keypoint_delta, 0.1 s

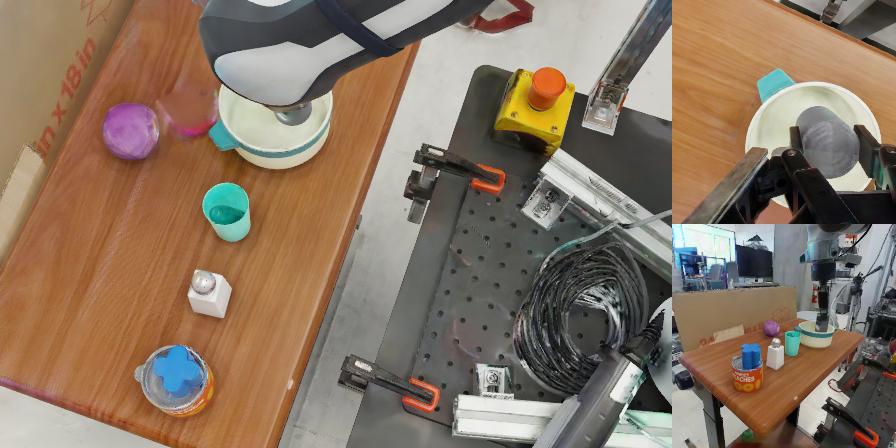R -45 767 439, 17 98 2, 10 1 -99, 43. Camera 870, 0 94 34, 100 0 0

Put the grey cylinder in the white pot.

R497522503499501457492500539
